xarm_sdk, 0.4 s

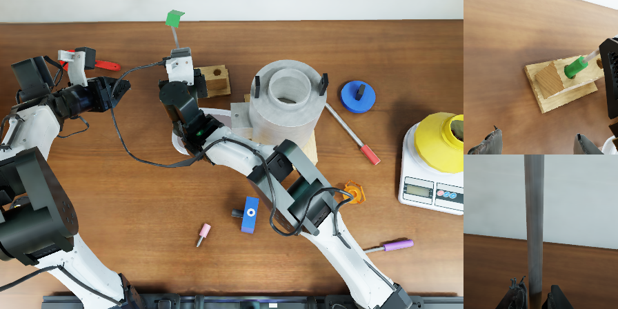R 545 163 129, 98 13 -16, 13 -99 3, 6. L 476 297 138, 63 -58 -52, -27 -79 55, 42. Camera 30 33 898, 35 1 -94, 1 -100 -1
right.set_servo_cartesian([544.5, 162.6, 128.5, 170.8, -80.8, 16.8])
right.set_gripper_position(53)
left.set_servo_cartesian([475.6, 297.4, 138.4, 133.8, -40.9, 15.3])
left.set_gripper_position(374)

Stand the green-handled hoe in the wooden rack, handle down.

right.set_servo_cartesian([543.2, 161.9, 117.7, 169.8, -79.7, 17.6])
right.set_gripper_position(0)
left.set_servo_cartesian([475.7, 297.4, 138.6, 133.8, -40.9, 15.3])
left.set_gripper_position(379)
